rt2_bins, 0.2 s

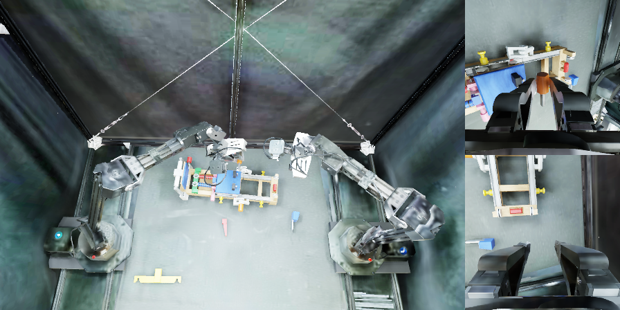R 254 -211 214, 16 14 -98, 98 -14 14, 31. L 285 -25 169, -13 -52 -84, -8 -84 53, 16. Camera -215 28 1236, 44 -2 -90, 1 -100 3

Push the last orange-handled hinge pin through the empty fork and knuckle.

0 128 128 128 128 128 128 126 146 120 116 120 127 130 255
